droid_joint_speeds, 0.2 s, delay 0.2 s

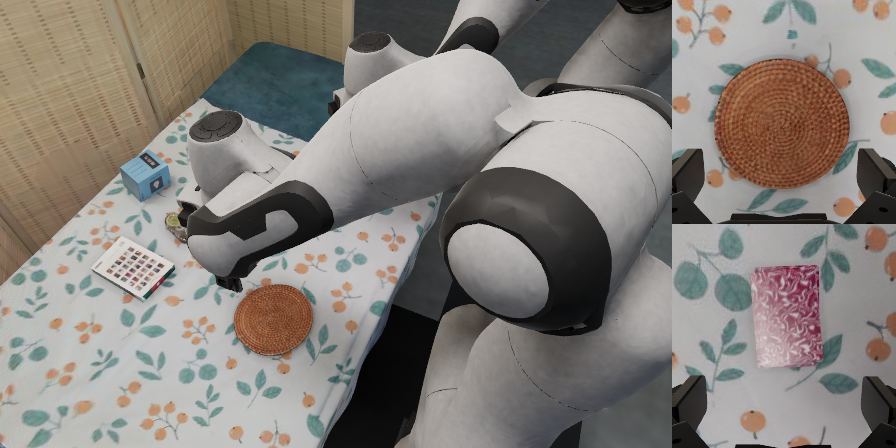R joints 9 -18 -10 -169 -5 152 1, 330 -244 109, 1 1 -100, -66 -75 -1, 85. L joints 12 -12 -32 -148 -10 138 -57, 405 101 173, 0 0 -100, -2 -100 0, 85. Camera 69 491 926, 25 -56 -79, -92 -40 0

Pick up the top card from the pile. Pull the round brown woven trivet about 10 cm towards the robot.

[0.04, 0.00, -0.04, -0.01, -0.02, 0.01, 0.02, 0.00, 0.02, 0.00, -0.02, 0.00, 0.00, 0.01, 0.00, 0.00]
